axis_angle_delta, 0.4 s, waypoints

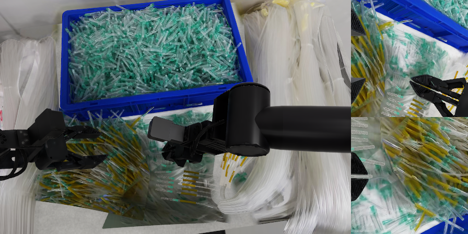R 320 65 70, 1 44 -90, 100 -2 0, 5. L 294 240 146, 31 -55 -77, -87 -50 1, 59. Camera 157 17 803, 35 5 -93, 14 -99 0

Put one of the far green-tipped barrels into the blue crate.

right position: 13.8 -1.1 9.0; rotation: 0.00 -0.88 -0.48 0.4; gripper: 0.0
left position: 2.2 -14.6 -5.9; rotation: 0.50 0.16 -0.85 18.0; gripper: 1.2
